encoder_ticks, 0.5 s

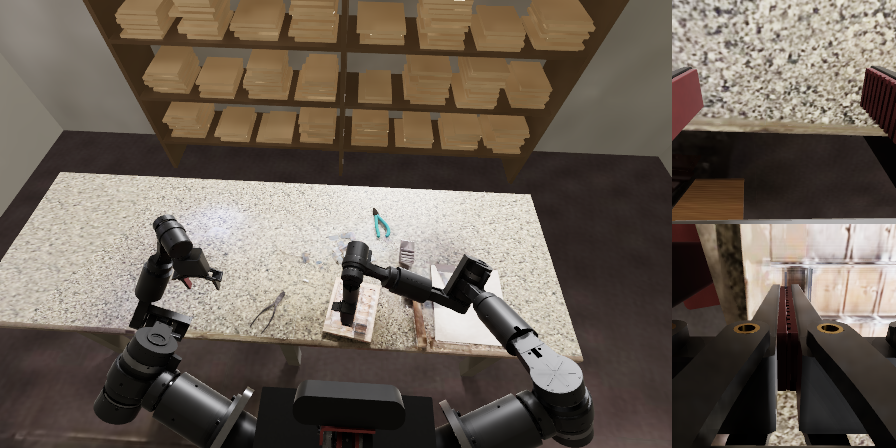R joints -29 90 48 -85 50 111 1, 302 -7 70, 0 -1 -100, 99 -17 0, 0. L joints 51 71 -96 -112 -48 143 -50, 366 480 151, -3 2 -100, 4 -100 -2, 86. Camera -91 16 1249, 56 3 -83, 6 -100 0
1719,3068,2594,1085,2622,3308,2062,0,2631,2853,956,773,1499,3677,1479,86

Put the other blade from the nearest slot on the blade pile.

1746,3049,2620,1100,2640,3327,2040,0,2631,2853,956,773,1499,3677,1479,86
